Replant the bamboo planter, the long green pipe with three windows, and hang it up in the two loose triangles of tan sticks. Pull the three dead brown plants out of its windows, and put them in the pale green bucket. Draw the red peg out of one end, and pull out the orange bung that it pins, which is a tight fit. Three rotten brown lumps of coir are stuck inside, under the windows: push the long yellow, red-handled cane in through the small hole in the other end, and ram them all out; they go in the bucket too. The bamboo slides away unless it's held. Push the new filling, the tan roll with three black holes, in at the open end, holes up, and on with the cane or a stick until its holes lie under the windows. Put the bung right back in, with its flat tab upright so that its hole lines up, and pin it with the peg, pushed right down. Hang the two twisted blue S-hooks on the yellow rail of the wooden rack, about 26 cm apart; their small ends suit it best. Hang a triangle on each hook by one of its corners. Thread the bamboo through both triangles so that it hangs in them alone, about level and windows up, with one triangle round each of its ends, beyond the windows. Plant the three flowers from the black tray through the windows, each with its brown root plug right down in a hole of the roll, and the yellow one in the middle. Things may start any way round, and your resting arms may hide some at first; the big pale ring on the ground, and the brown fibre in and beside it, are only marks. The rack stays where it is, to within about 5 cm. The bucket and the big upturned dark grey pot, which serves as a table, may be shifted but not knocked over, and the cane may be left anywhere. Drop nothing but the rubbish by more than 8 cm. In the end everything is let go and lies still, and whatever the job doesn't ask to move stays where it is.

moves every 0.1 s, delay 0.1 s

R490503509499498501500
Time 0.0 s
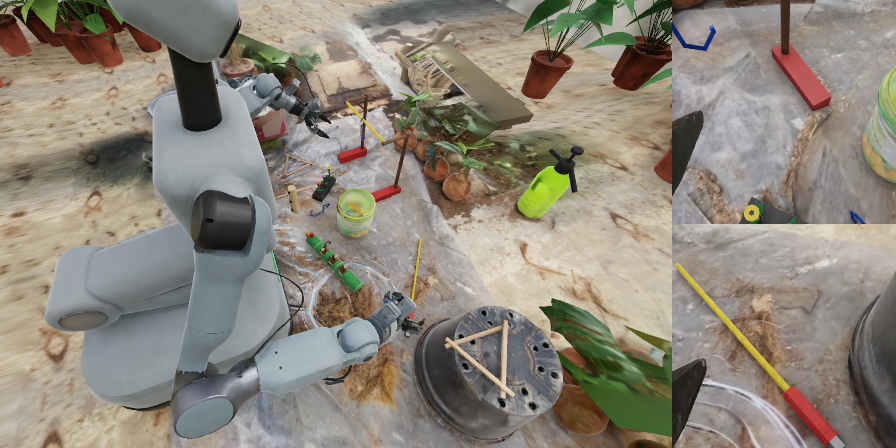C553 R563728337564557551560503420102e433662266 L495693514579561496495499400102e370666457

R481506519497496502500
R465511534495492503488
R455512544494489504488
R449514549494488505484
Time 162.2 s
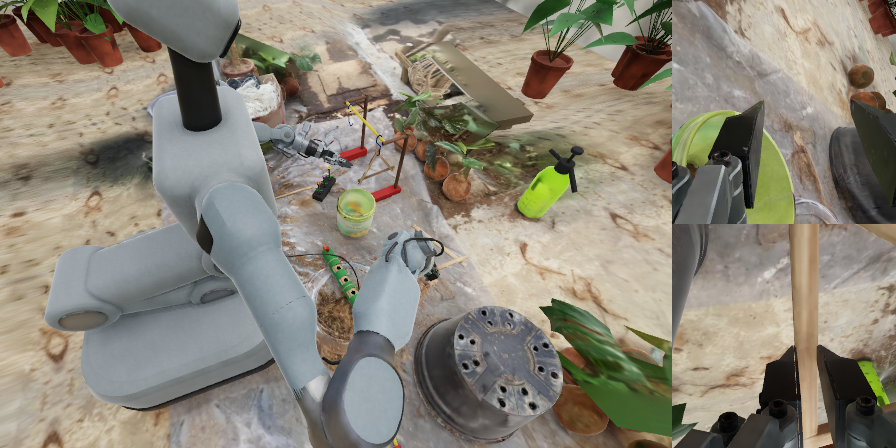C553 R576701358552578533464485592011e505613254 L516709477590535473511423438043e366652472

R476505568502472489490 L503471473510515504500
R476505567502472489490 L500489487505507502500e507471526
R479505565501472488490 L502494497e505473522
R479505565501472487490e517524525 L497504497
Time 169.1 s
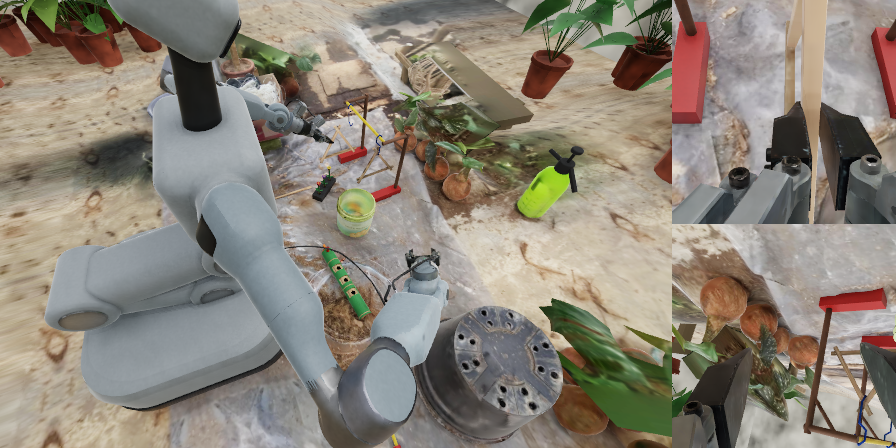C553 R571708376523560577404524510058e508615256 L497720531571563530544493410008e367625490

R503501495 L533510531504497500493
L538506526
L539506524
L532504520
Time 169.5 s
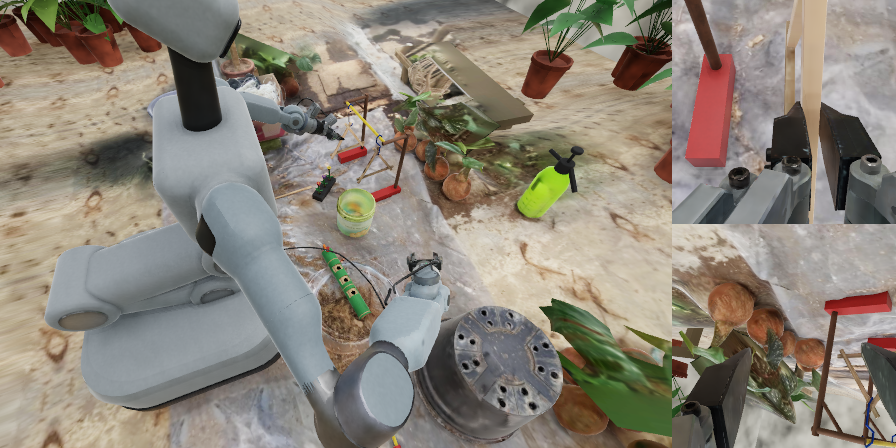C553 R572709374524560576404524512059e507615255 L510724543570562536547498412008e378637492

L525502516
L512502509
L503501504
L498502501
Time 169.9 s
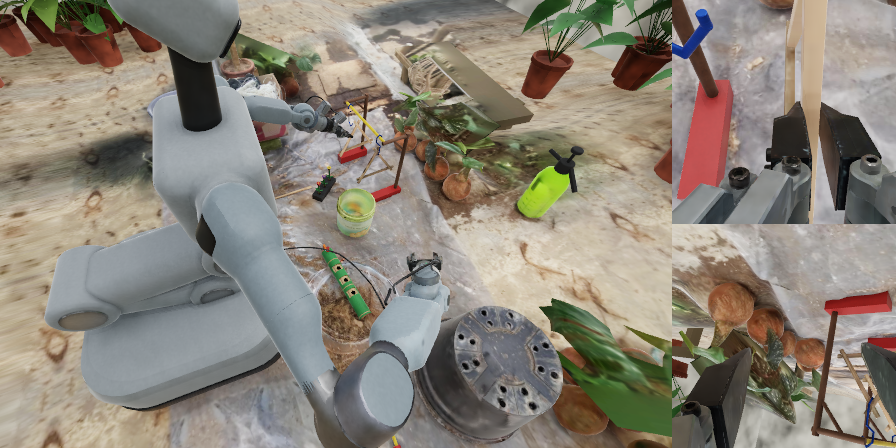C553 R572709374524560576404524512059e507615256 L519724548571561536547498412008e386644492

hold
hold
L496498507
L492496513
L489494520
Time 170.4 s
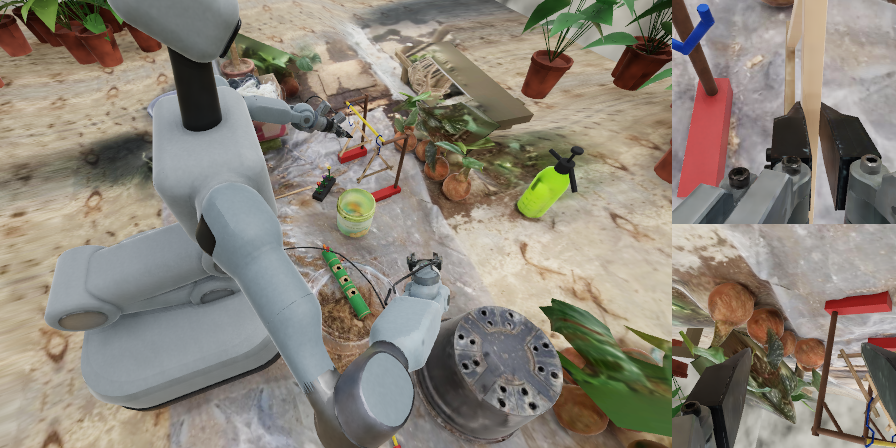C553 R572709374524560576404524512059e507615256 L518725549571561536547497412008e386644492

L489494522
L489496522
L489497522
L490502519
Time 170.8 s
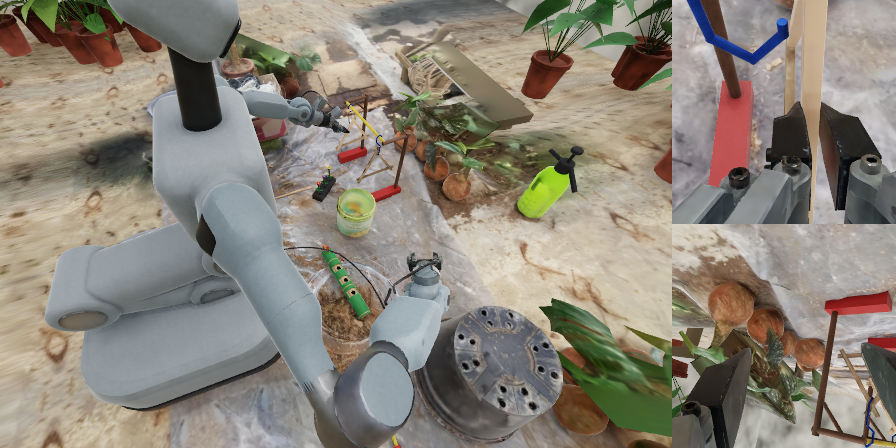C553 R572709374524560576404524512059e507615256 L515723555571561536547497412008e385641493

L492506516
L495510511
L497514505
L498514502
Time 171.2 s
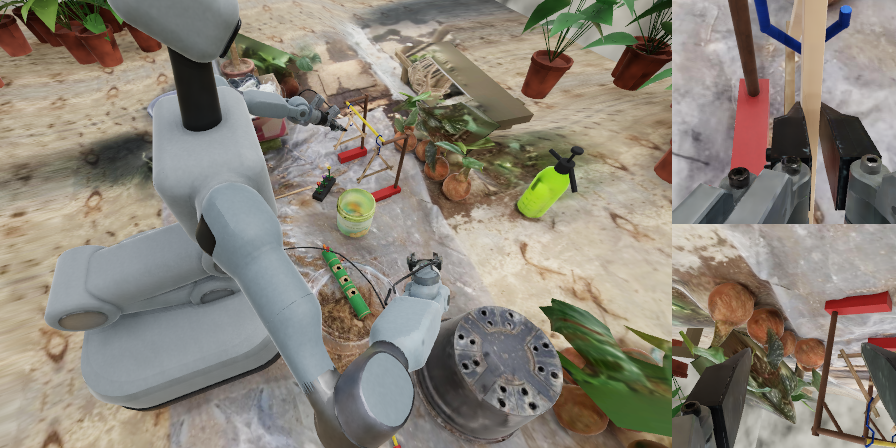C553 R572709374524560576404524512059e507615256 L512726561570561536547498412008e386642493

L498512503
L499506502
L499502502
hold
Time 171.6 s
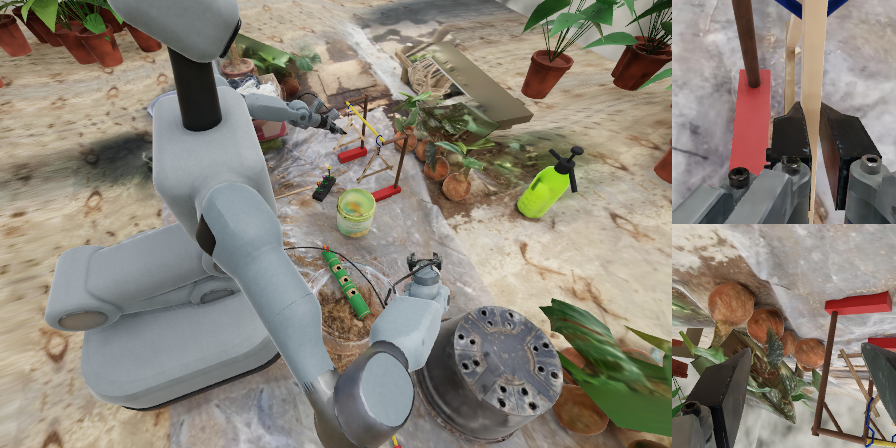C553 R572709374524560576404524512059e507615256 L511730561570561536547498412008e387644492

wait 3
L500500500500500500528
L500500500500500500528
L500500500500500500523
L500500500500500500507
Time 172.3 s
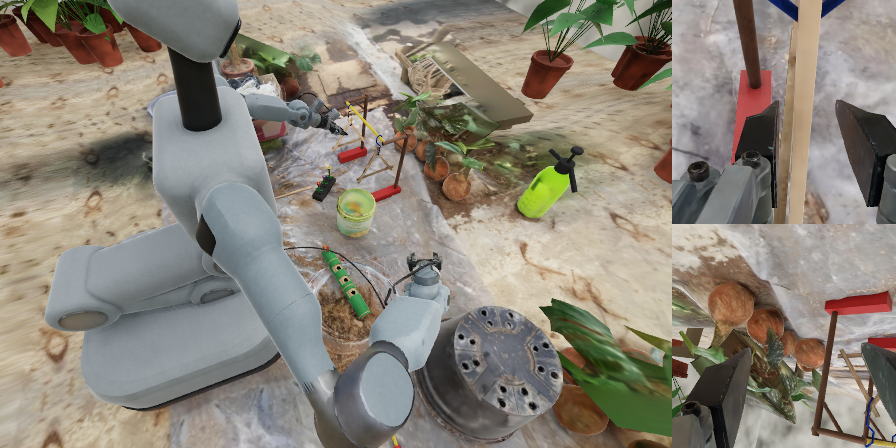C553 R572709374524560576404524512059e507615256 L511729562570561536547498412032e387644493

hold
hold
hold
hold
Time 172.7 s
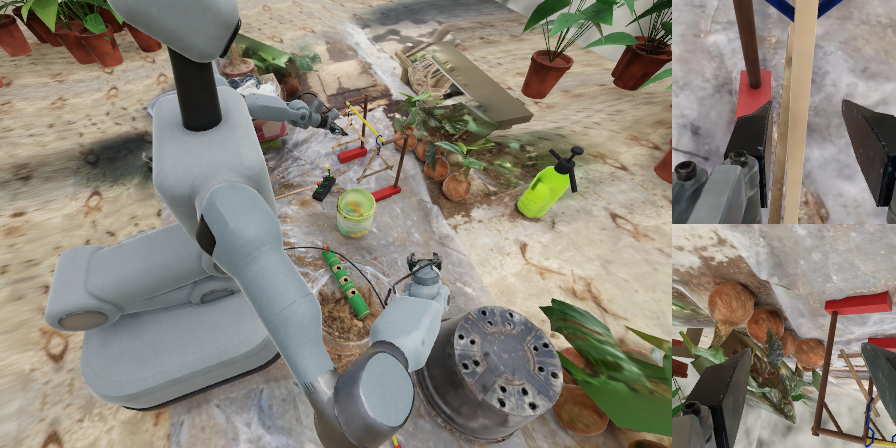C553 R572709374524560576404524512059e507615256 L511729562570561536547498412035e387643493

L491492495
L482485491
L476483476502503501500
L475487460502506501500
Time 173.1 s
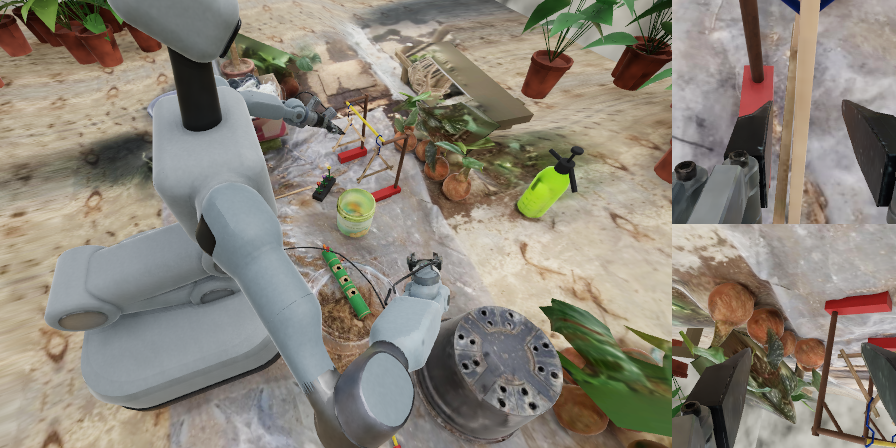C553 R572709374524560576404524512059e507615256 L506726559570561537547498412035e382638493

L480503439502509502509
L486513430502511502509
L488518425502513502512e482495491
L488516429503512502508e483500489
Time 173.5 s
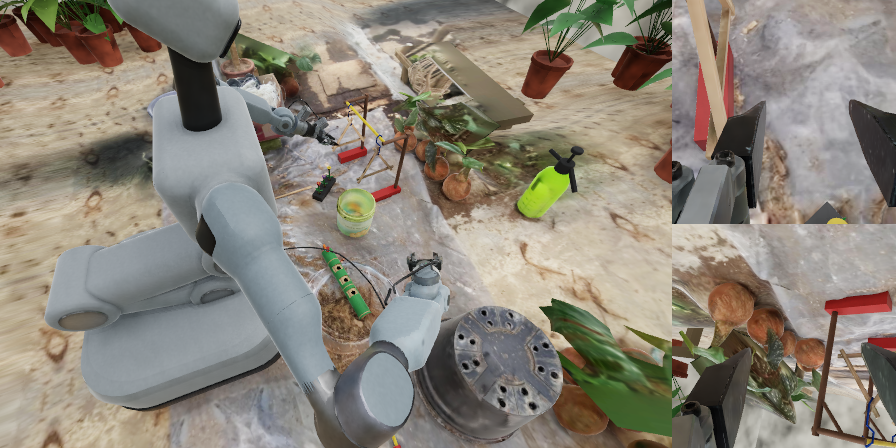C553 R572709374524560576404524512059e507615256 L499727536573561530535503407044e373627493

L488516429502511501511
L488516428502512501507
L487518428502511501510
L487518428502511501507
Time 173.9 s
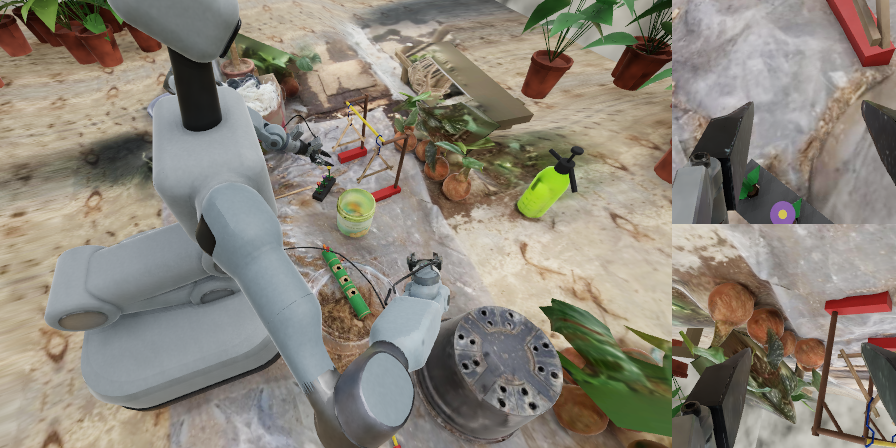C553 R572709374524560576404524512059e507615256 L494733509577561521519509402056e368628489

L487518427502511502511
L487517429502511502508e488516483
L489517428501512502510e488519481
L490517430502513502507
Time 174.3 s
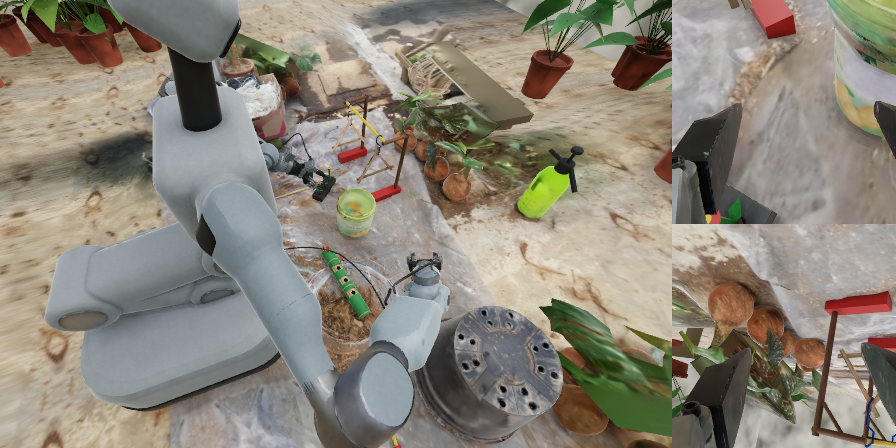C553 R572709374524560576404524512059e507615256 L489741480578562510502514401068e364633484

L495518430502515503508
L500519430501517504505
L506518431501519504505
L509519432502521505500e513531489
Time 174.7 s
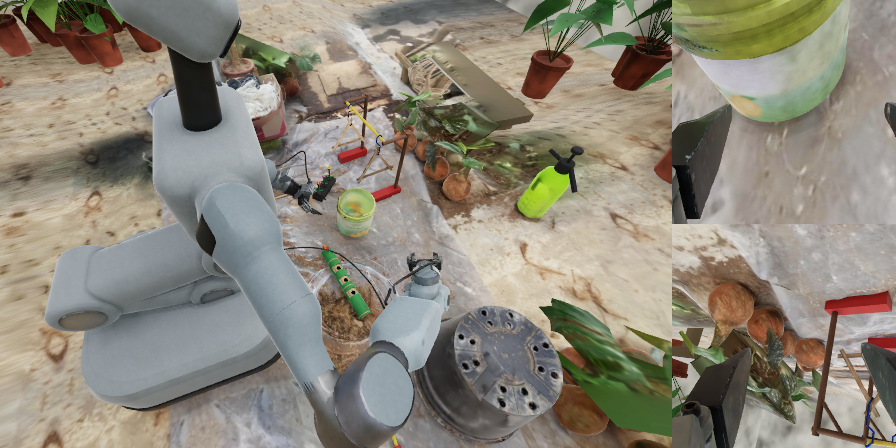C553 R572709374524560576404524512059e507615256 L487748454576565496481516403077e364640480

L514521434502523506500e520535490
L518521437501524507500
L522521439502526507500
L523521439502526507500
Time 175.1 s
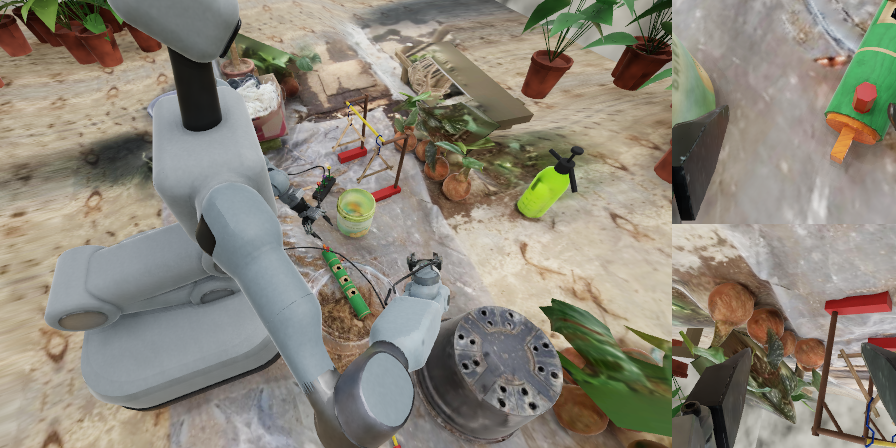C553 R572709374524560576404524512059e507615256 L492758422561573471443515419079e375655476

L522521440502526507500
L522521441502525507500
L518516458501518505500e547527485
L513511473501512503500e532518486
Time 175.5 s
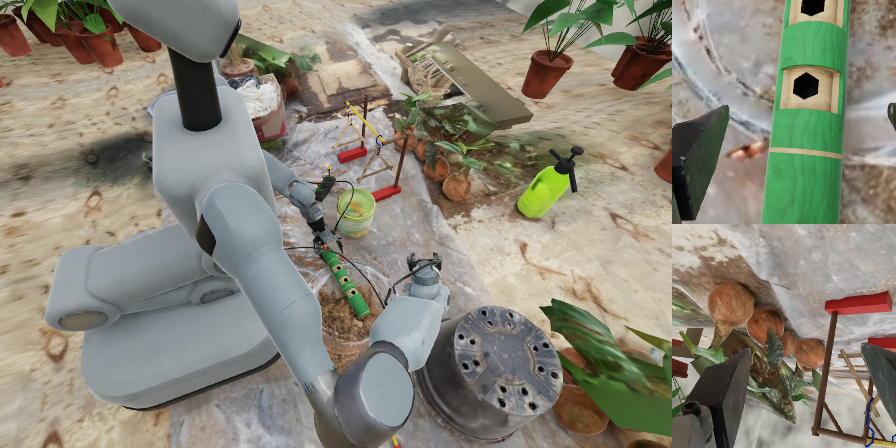C553 R572709374524560576404524512059e507615256 L500766397539579453417509445079e396669473

L504508491501506502500
L502503498
L500502502
hold
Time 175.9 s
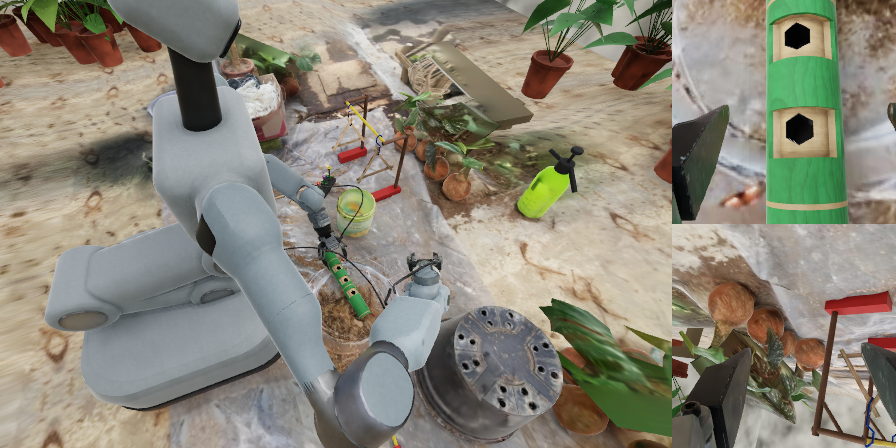C553 R572709374524560576404524512059e507615256 L502768392534580451412507452079e403673470

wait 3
L502508496
L505516491
L509523486500500501491
L510526485501500501491
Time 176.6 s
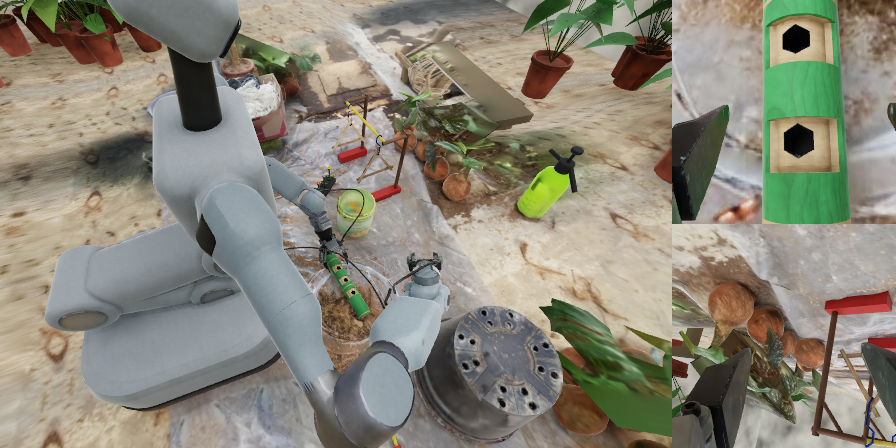C553 R572709374524560576404524512059e507615256 L503772390533580451412507452078e405675467

L509523488501500500489
L506518491500500500494
L504510498500499500460
L502504500500499500460
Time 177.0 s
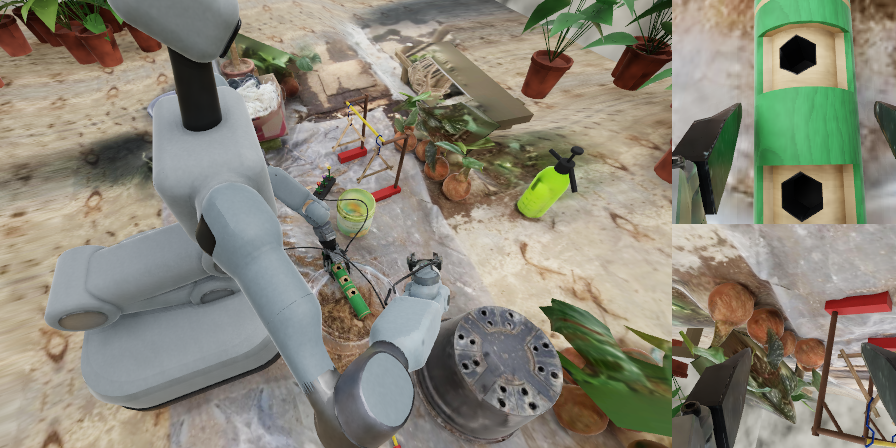C553 R572709374524560576404524512059e507615256 L507780385533581451412507452062e410679462

L500501500500500500460
L500500500500500500460
L500500500500500500460
L500500500500500500460
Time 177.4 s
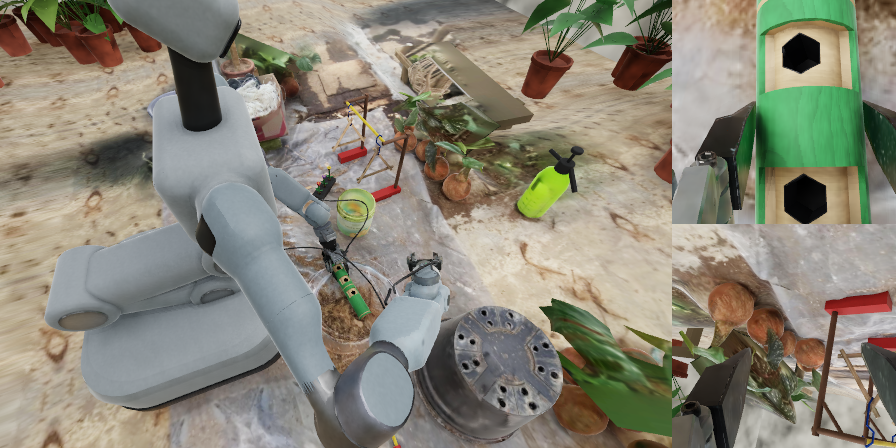C553 R572709374524560576404524512059e507615256 L507781385533581451412507452052e411679461

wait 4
L500489500
L499477501
L490477521
L481483540499501499490
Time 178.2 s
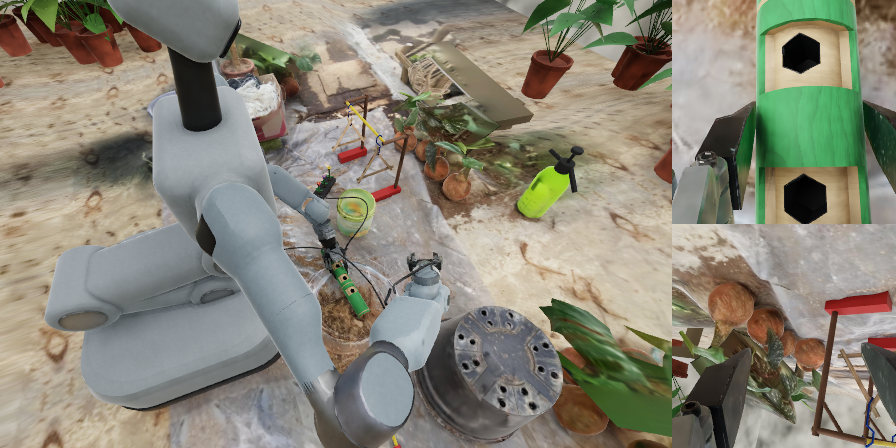C553 R572709374524560576404524512059e507615256 L505776386532581451412506453052e408677464

L472495556501502500490
L473496554
L472497554499501499490e472474523
L471498556499502500490e473474520
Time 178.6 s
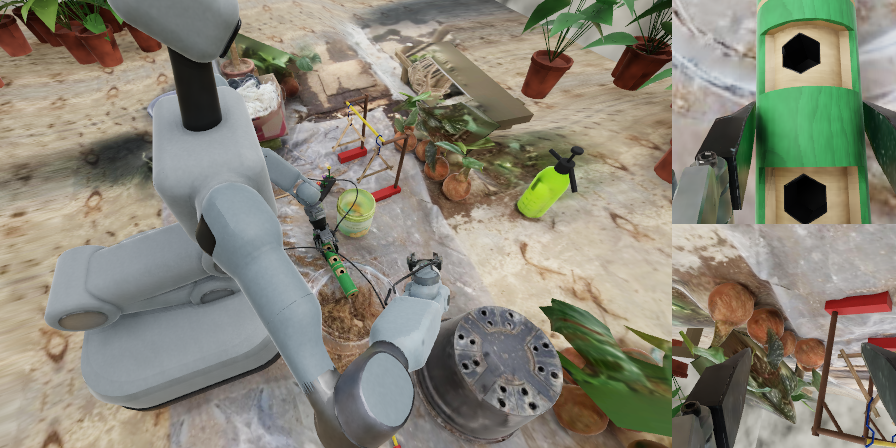C553 R572709374524560576404524512059e507615256 L494774407531581450411507455052e399667476

L471499557
L472500559501501500490
L470500558
L471500558500501500490
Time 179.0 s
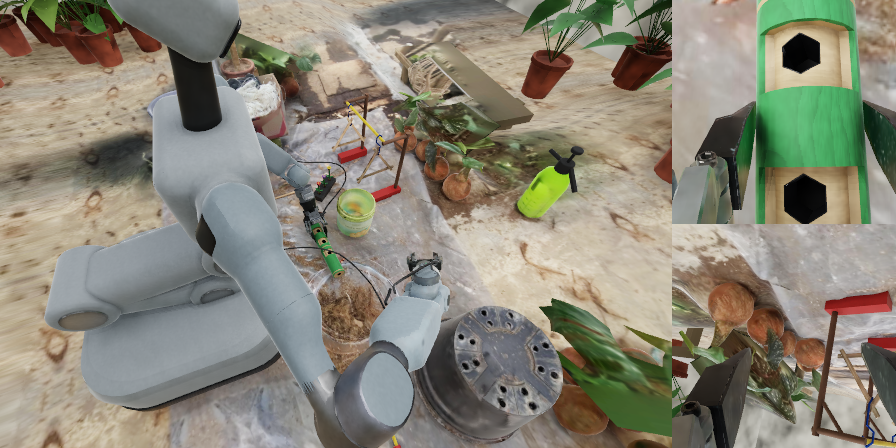C553 R572709374524560576404524512059e507615256 L482774430530581449410507458052e390656485

L471501557
L472501558501501500490
L481511538
L491521521e500513491
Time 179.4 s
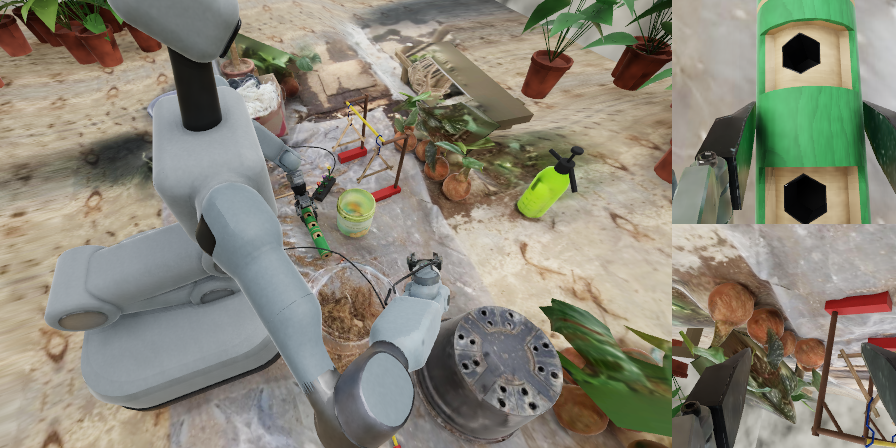C553 R572709374524560576404524512059e507615256 L471774449529580448409507460052e387647490

L499518504e501517488
L501511503
L502504503500500500527
L503501501500500499527
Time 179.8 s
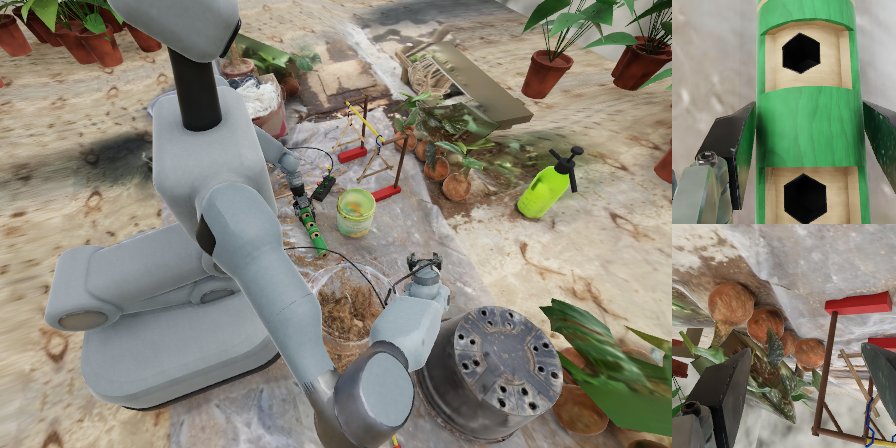C553 R572709374524560576404524512059e507615256 L468781454528581448409506460053e387651487

L502500501500499499523
L501500500500500500507
hold
hold
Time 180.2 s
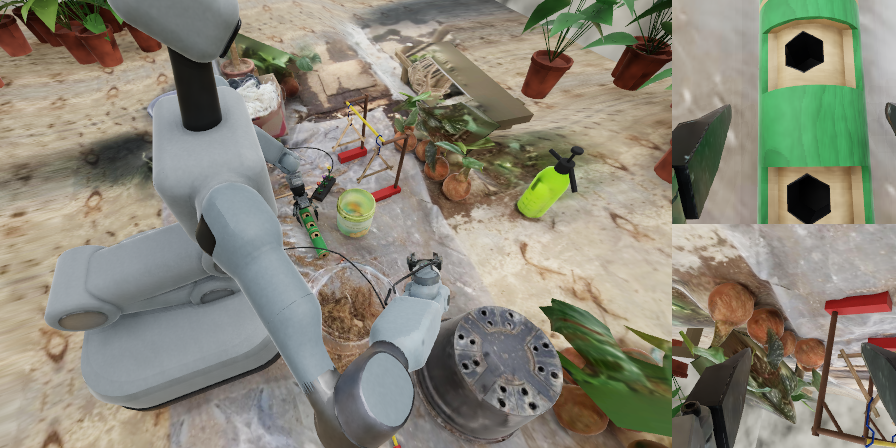C553 R572709374524560576404524512059e507615256 L469781455529581448409507460077e387652487

hold
L497491506
L493481512501499499500
L492481511512497494500
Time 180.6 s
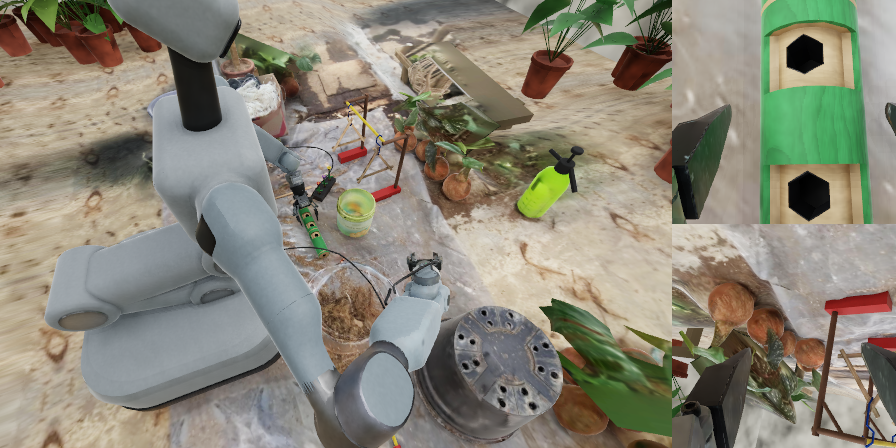C553 R572709374524560576404524512059e507615256 L468779456529581448409507460077e386649488

L492485502521496489500
L490486483522498487500
L491488482522497486500
L493491483516497489500
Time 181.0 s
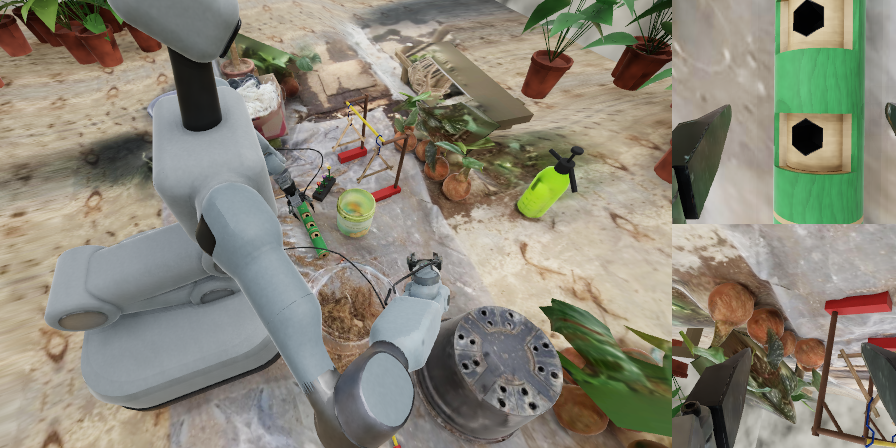C553 R572709374524560576404524512059e507615256 L466774460545587478415534460077e377638491

L491495485511498493500
L497497493506499497500
L497499493
L501499499
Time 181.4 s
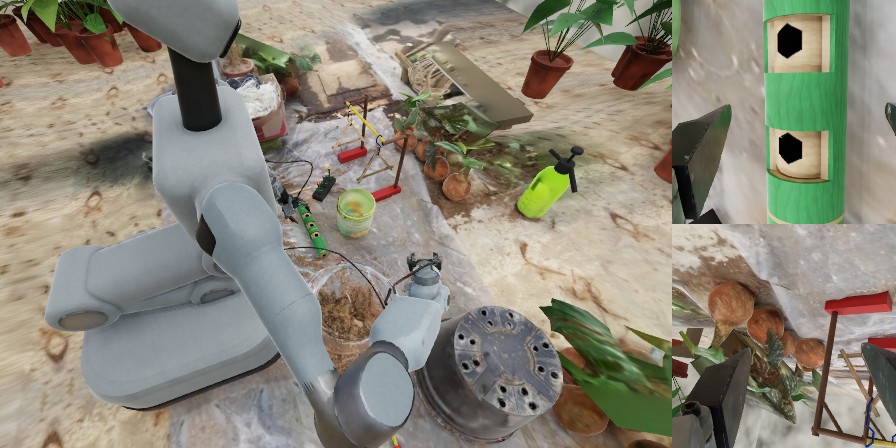C553 R572709374524560576404524512059e507615256 L463772456553585492419547464077e373638488

hold
hold
L506509498499500499495
L510518496499501499495
L511522497500500500489
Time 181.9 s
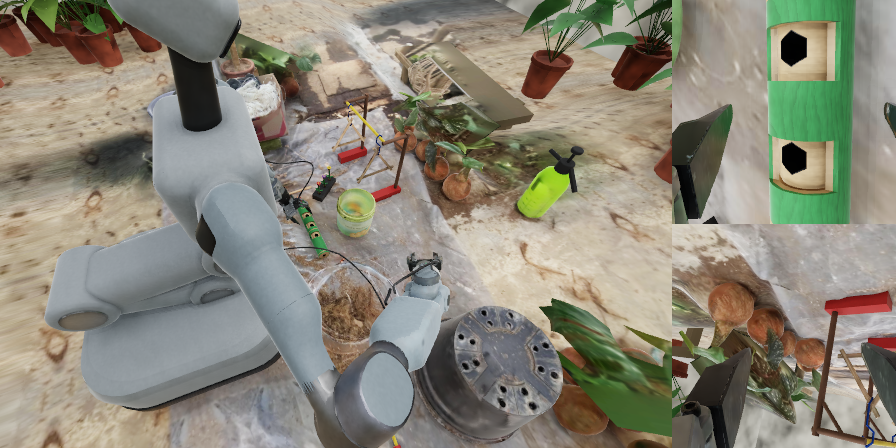C553 R572709374524560576404524512059e507615256 L465774455553584491419547464075e373640487

L511521499501500500491
L507512500500500500460
L501505501500500501460
L499501501500500501460
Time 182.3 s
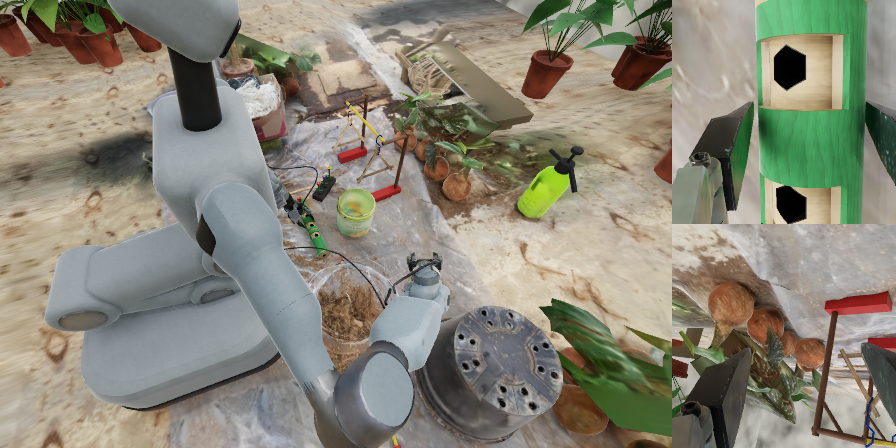C553 R572709374524560576404524512059e507615256 L469781455553584491419547465053e375647483

L499501501500500500460
L499501501500500500460
L499501501500500500460
hold
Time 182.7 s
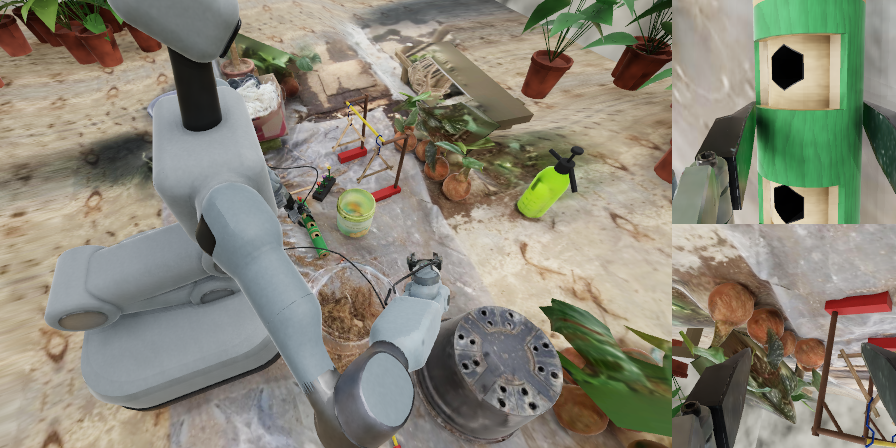C553 R572709374524560576404524512059e507615256 L469781455553584491419547465052e375646484

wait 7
L497487505
L496474510
L497457517500500500490
L498446518498500501490
L496448530494503506490
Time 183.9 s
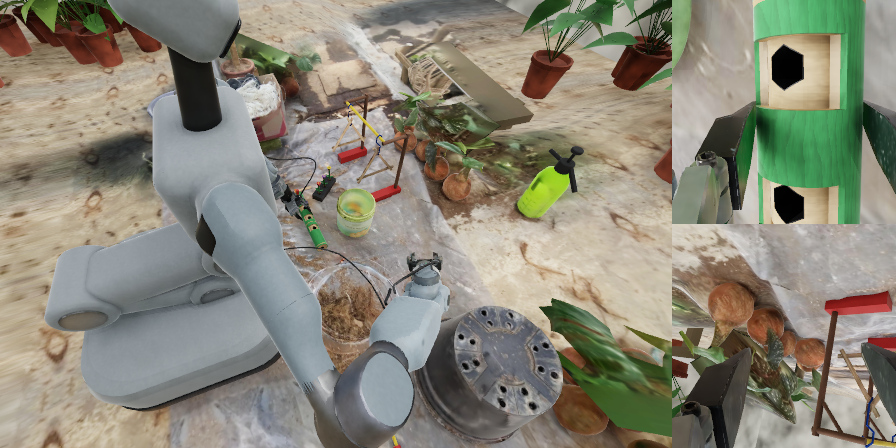C553 R572709374524560576404524512059e507615256 L466769460551585491418545464052e375635490

L495454538489506511490
L496470551487506515490
L497483555485507517490
L499492565486505517490
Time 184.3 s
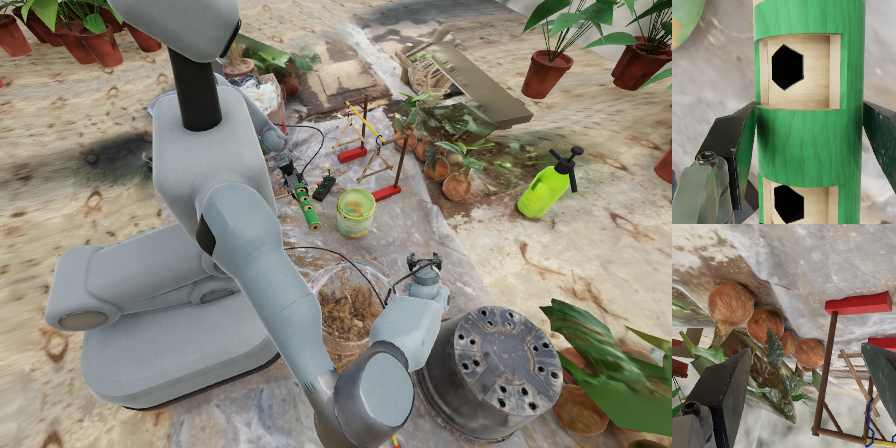C553 R572709374524560576404524512059e507615256 L461755473531590469408520465052e381617500

L505495571487502516490
L512493574492496511490e522554491
L518490580498490506490e528538495
L521485574506485499490
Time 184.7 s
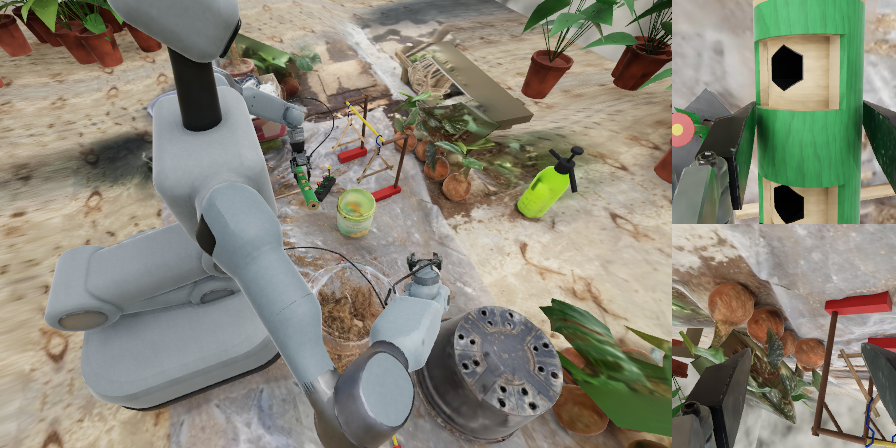C553 R572709374524560576404524512059e507615256 L461752498511588454406493466052e386632498

L525484565513481492490
L522482552516482490490
L519483542516483489490
L519483537516484488490
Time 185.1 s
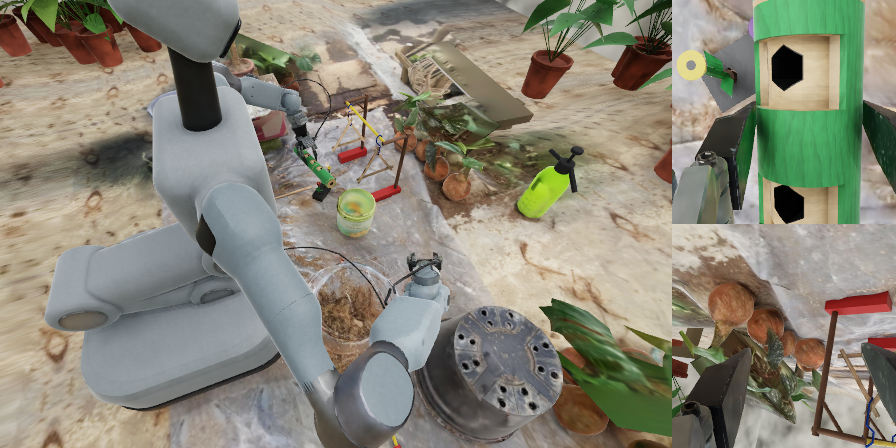C553 R572709374524560576404524512059e507615256 L470746525530592476419512442052e386628499

L518484536516484489490
L524485535516485490490
L531486534515486490490
L539491521509491493490e500531492
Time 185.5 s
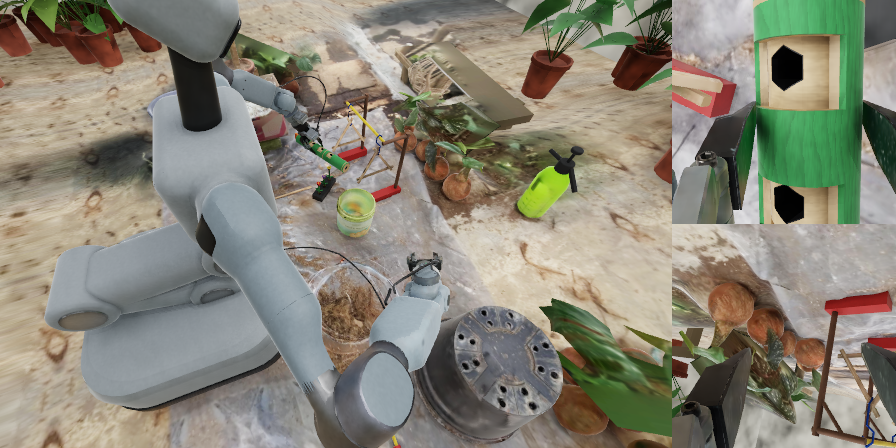C553 R572709374524560576404524512059e507615256 L479740542547588508439539431052e382620500

L544497510504496496490e508545490
L542496506501498496490
L534495508
L517498505
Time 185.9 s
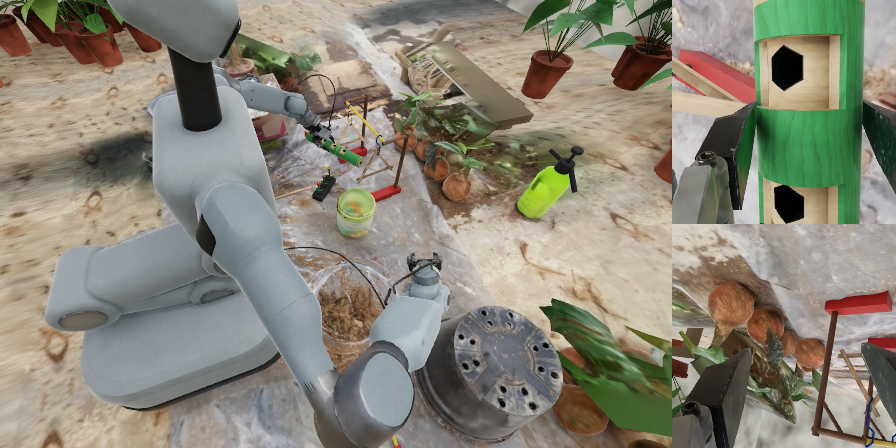C553 R572709374524560576404524512059e507615256 L494740546550585516445546430052e385632497

L507498502
L500498502
L501498502
L501498502
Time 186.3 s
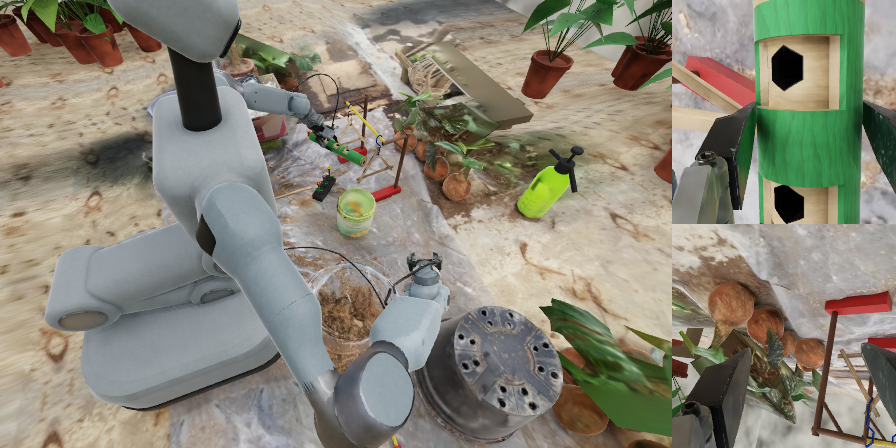C553 R572709374524560576404524512059e507615256 L497740547550585516445546430052e387635497

L501498501
L502498501
L502498501
L501498501
L501498501
L501498501
L501498501
L501498501
L501498501
L501498501
L502498501
L502497501
L502498501
L501498501
L501498501
L501498501
L501498501
L501498501
L501498501
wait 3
L509500494
L518500487
L528501475500501500490
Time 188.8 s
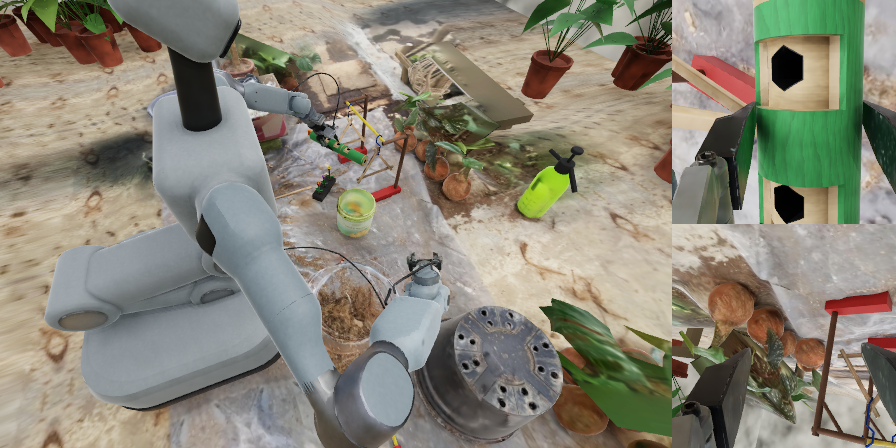C553 R572709374524560576404524512059e507615256 L499739546550585517446547430052e388636497

L532502471
L535501470500501499490
L534501471
L533501471
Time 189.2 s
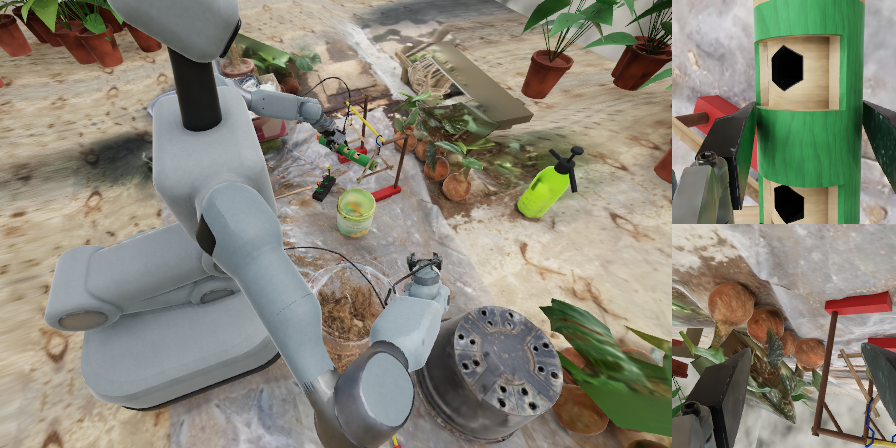C553 R572709374524560576404524512059e507615256 L511739537550584518446547430052e393643495

L534501471501500500490
L534500472
L534501470
L533500475500506499490
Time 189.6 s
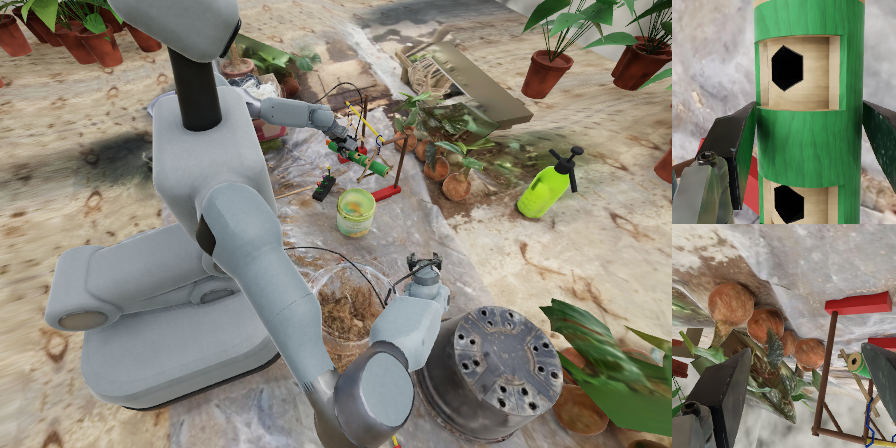C553 R572709374524560576404524512059e507615256 L524739527550584520446548431052e401650493

L532501479500511499490e523511495
L523502491500515500490e520505499
L517502496499518501490
L509502506500518501490
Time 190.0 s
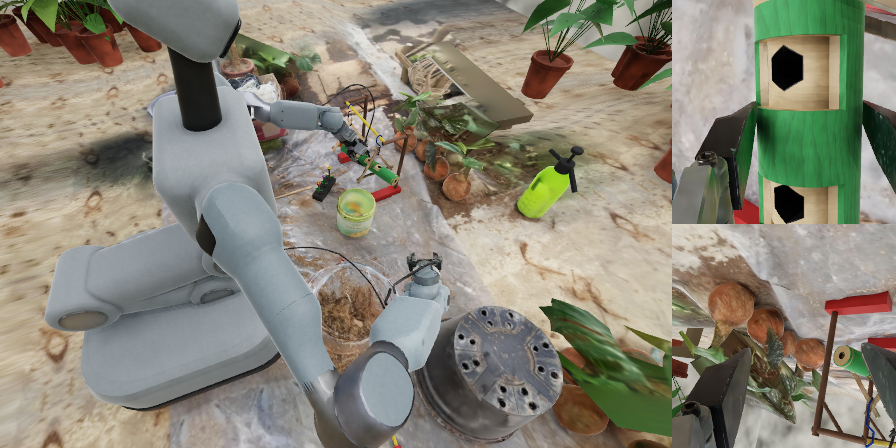C553 R572709374524560576404524512059e507615256 L536739519554584509435548442052e409653492

L507502508501517500490
L498504516501513501490
L493503523500510501490
L487502530500505501490
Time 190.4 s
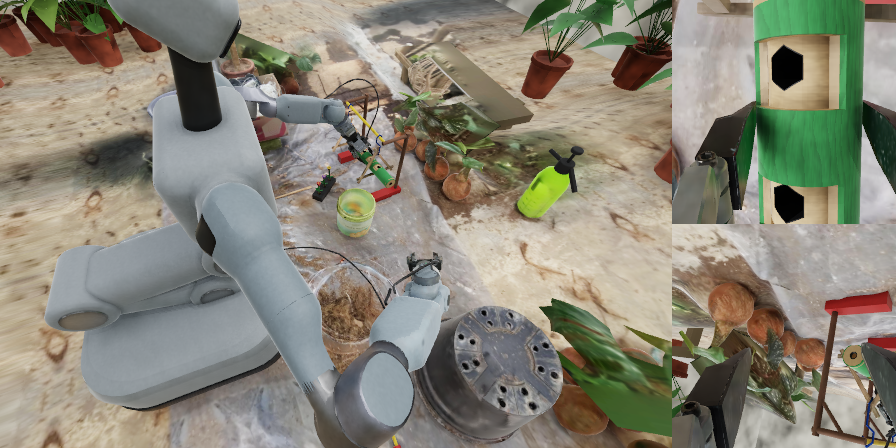C553 R572709374524560576404524512059e507615256 L538739522555583497423549458052e415650494

L483502534
L482503532
L484501531
L486503528
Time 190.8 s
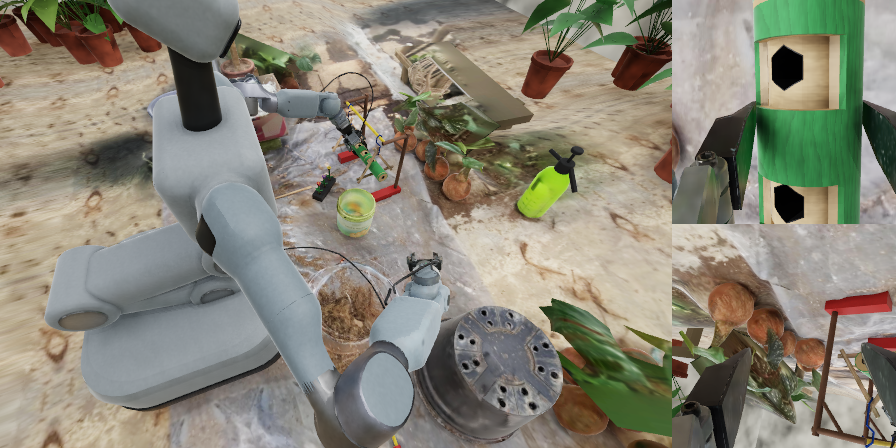C553 R572709374524560576404524512059e507615256 L532739534554584495422548461052e416648496

L488505524
L493509513
L498512504
L501510497
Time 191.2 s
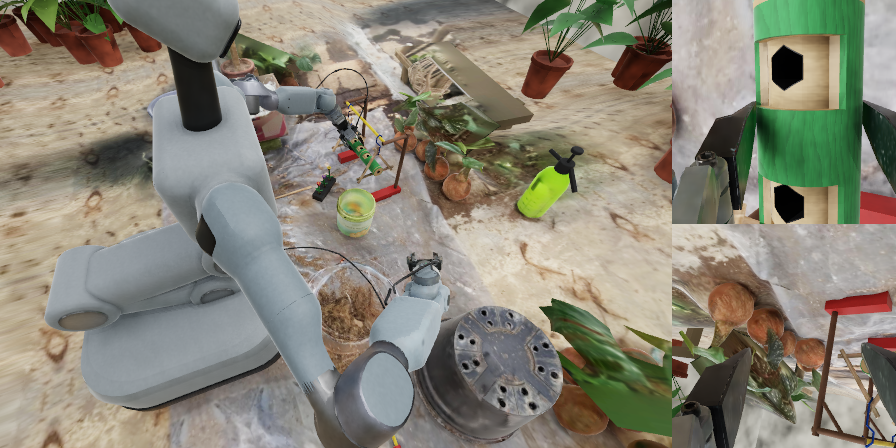C553 R572709374524560576404524512059e507615256 L528740543554584496422549460052e417647496

L500505497
L498504498
L498504498
L498504498
L498504498
L498504498
L499504498
L499503498
L498503498
L498503499
L498503499
L498502499
L498500499
L498500499500500501521
